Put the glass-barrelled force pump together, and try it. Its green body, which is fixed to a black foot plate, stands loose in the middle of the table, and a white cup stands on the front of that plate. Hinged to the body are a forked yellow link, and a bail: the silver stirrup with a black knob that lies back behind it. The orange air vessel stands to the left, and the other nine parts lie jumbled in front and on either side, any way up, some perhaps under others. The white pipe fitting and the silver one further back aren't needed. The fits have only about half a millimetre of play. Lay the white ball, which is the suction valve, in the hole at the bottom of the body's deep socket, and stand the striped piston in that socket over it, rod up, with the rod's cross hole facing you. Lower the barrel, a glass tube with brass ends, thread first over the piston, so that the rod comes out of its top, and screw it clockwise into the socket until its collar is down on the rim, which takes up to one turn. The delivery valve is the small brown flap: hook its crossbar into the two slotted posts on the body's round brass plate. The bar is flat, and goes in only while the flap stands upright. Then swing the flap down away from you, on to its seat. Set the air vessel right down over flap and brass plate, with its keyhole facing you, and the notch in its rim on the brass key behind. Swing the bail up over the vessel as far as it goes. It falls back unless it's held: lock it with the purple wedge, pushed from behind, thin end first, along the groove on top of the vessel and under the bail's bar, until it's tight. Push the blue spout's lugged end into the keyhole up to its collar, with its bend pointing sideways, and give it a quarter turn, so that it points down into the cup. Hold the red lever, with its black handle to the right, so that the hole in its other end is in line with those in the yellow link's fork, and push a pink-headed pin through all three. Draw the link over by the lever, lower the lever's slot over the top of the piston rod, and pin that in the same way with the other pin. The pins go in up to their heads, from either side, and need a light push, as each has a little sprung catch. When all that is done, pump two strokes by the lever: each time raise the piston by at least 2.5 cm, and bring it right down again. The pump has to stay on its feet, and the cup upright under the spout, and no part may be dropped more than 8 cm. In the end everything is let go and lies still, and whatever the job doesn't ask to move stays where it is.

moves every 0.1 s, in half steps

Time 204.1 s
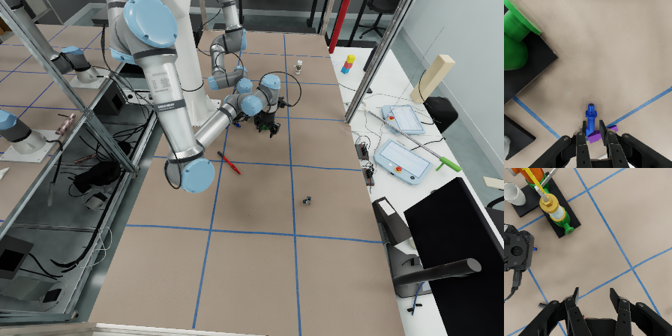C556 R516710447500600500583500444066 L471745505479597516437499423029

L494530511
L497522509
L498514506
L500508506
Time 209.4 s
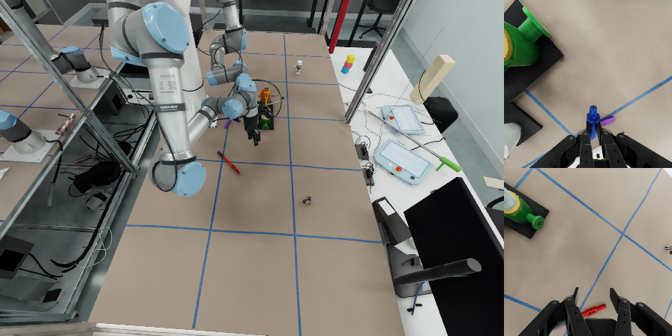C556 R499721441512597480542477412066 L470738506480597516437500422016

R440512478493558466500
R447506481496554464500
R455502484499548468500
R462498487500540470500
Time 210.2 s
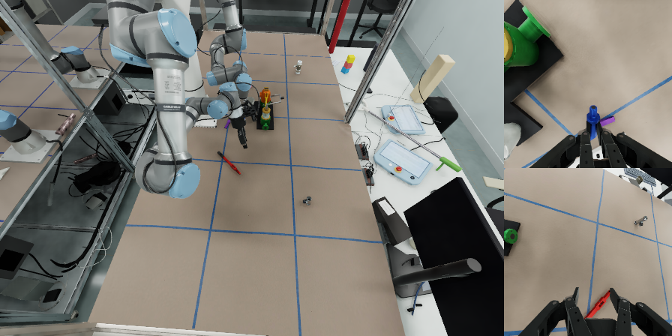C556 R490722438525593472504470405066 L470738506480597516437500422016

R496498499
hold
hold
hold
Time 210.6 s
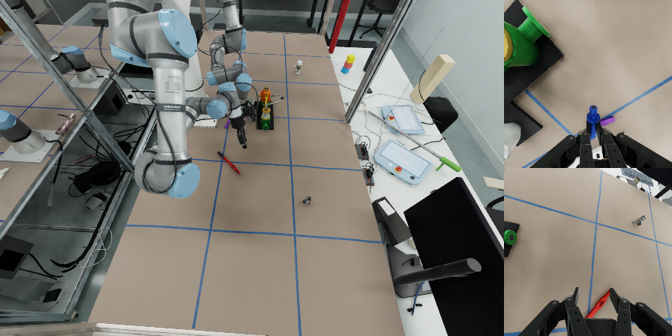C556 R489722438526592472503470405066 L470738506480597516437500422016

R498502499
R494506500501506498500
R488512498499510496500
R482518498498518493500
R474526495497524490500
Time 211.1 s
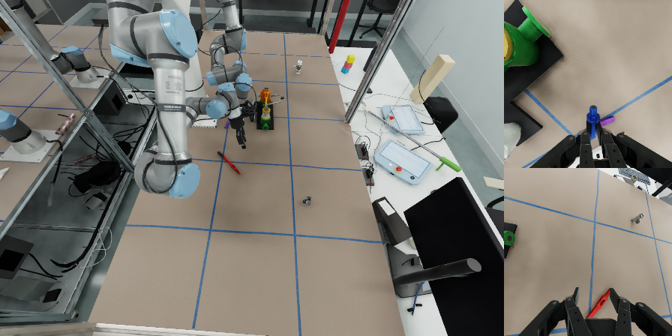C556 R488722438526592471500470405066 L470738506480597516437500422016

R467532492494530487500
R460538492493536485500
R454540492494542481500
R450542493494544476500
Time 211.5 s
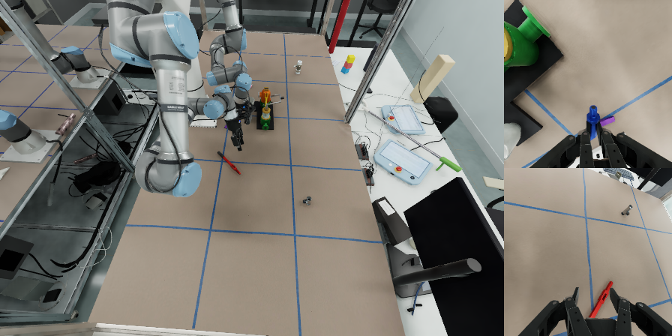C556 R483726436527589464483468407066 L470738506480597516437500422016

R445544493495546473500
R441544494494546468500
R439542493496546464500
R438540495496546463500
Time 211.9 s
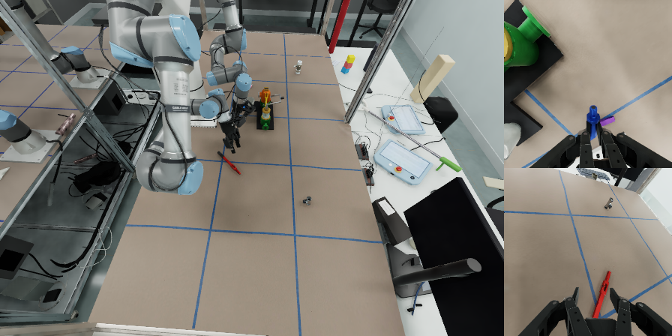C556 R476732435530585457461469413066 L470738506480597516437500422016

R437538497500544460500
R437534499500542458500
R438532501502538458500
R440528502505534457500
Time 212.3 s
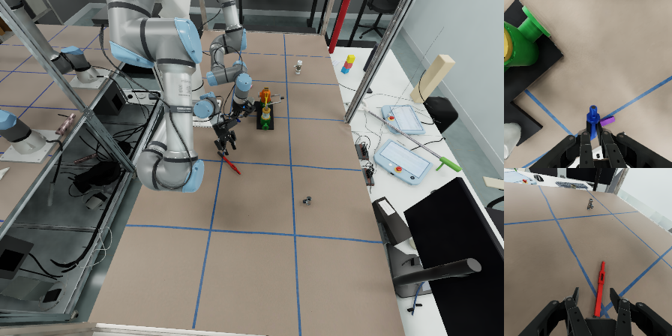C556 R469736435536579451442478422066 L470738506480597516437500422016

R443524505506530460500
R447520506508526460500
R453516507508522465500
R457514508509518469500
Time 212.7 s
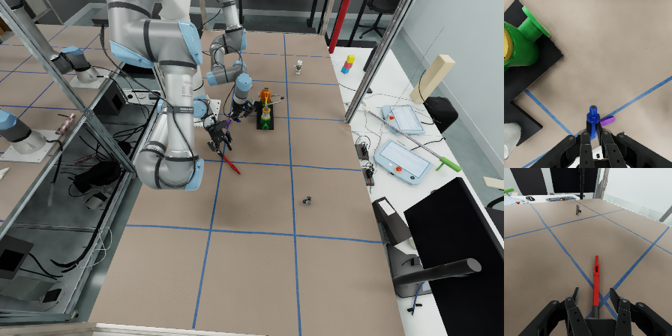C556 R462738435543574448430490429066 L470738506480597516437500422016

R464512506508516473500
R470510506508512477500
R479508505506508483500
R486506503503506491500
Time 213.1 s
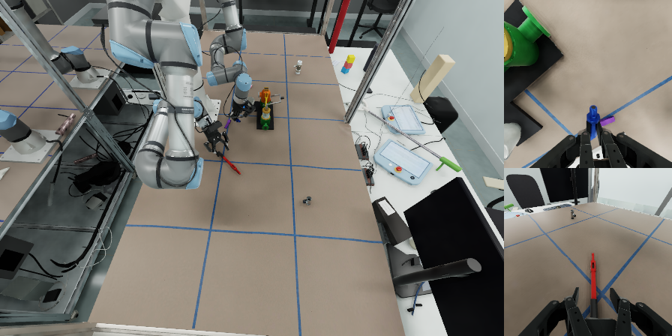C556 R458739436547571448426500433066 L470738506480597516437500422016

R492504504502502494500
R497502503
hold
hold
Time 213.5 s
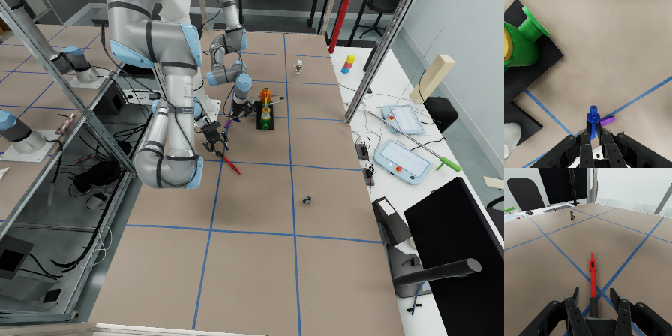C556 R458739436548571448426502433066 L470738506480597516437500422016

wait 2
L512508483
L537520450
L563530419499500497490
L571530413
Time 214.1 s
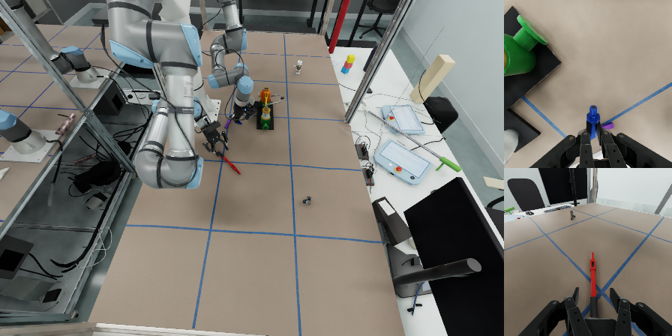C556 R458739436548571448426502433066 L474741502480597517437500422016

L557522429
L540514455
L522506474
L513502488
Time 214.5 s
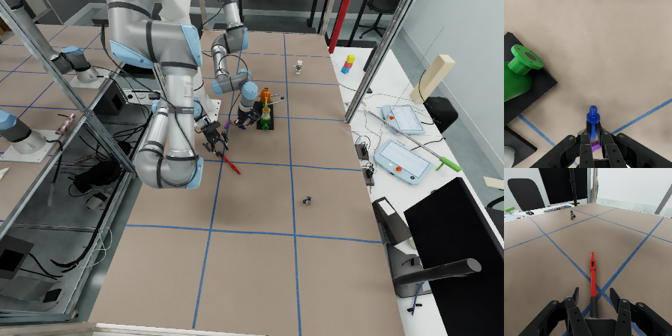C556 R458739436548571448426501433066 L479743495481597516437500422016

L506500494
L503498497
hold
hold
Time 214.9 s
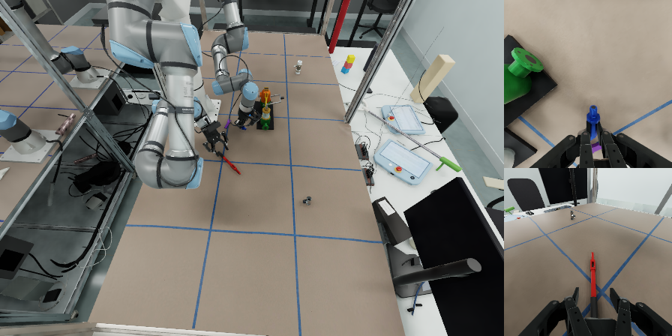C556 R458739436548571448426501433066 L479743494481597516437500422016

L500510500
L500522500
L500530500
L500534500
L497532501
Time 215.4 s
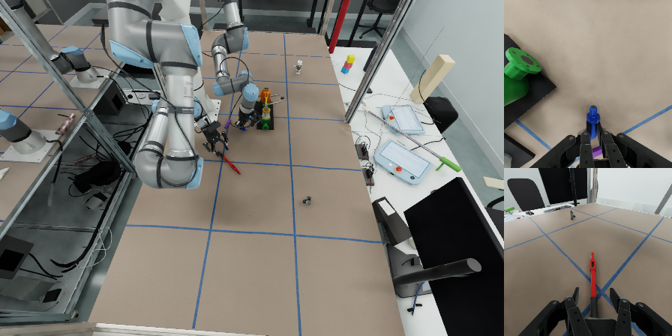C556 R458739436548571448426501433066 L480745494481597516437500422016

L496524501498500499514
L496518501500500500514
L496510501500500500514
L497510503500500500514
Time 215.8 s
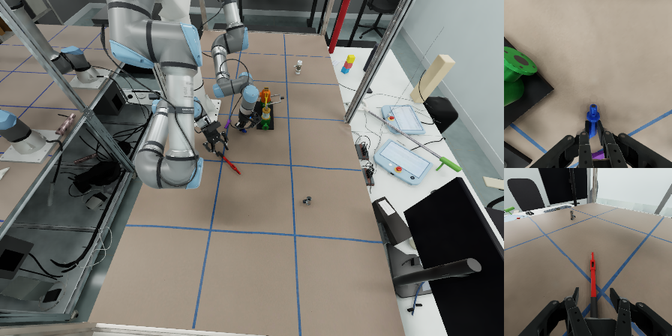C556 R458739436548571448426502433066 L480748494481597515437500422025

L497506503500500500509
L497504503
L497504503
L497504503
